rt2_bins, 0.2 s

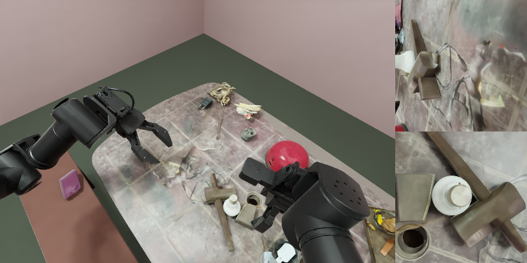R 557 -117 98, -7 16 -98, 93 37 0, 91. L 448 203 150, 26 -73 -62, 94 35 -2, 71. Camera 268 -158 758, 42 46 -78, 74 -67 0

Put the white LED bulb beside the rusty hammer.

1 128 128 128 128 128 128 38 128 128 128 128 128 128 85
